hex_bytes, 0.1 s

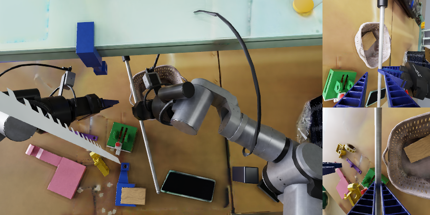R -74 769 180, -55 81 21, 82 49 29, 12. L -151 721 191, 67 65 37, 67 -74 8, 35. Camera 924, 0 97 24, 100 0 0

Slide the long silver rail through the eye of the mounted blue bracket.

8117DF80E8187E77A2FFF800800800800800800ABB
